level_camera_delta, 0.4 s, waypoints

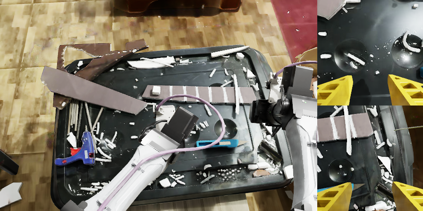R 295 734 329, 6 92 39, 99 -1 -12, 51. L 4 793 280, -3 89 45, 100 1 5, 46. Camera 866, -1 90 44, 100 2 0

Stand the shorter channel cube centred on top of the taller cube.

R503485491504498501501 L496497440504485502501
